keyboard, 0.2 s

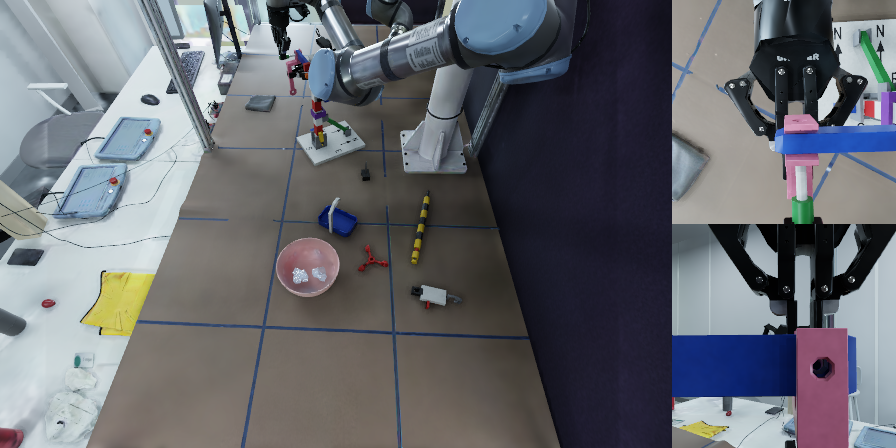R -191 735 1257, -89 -1 -45, -45 -1 89, 17. L -211 653 1246, -5 100 -1, 46 1 -89, 13. Camera 1016, -1 82 58, 100 2 0

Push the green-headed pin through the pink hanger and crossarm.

R> z10 L> f1 i1 l1 x13
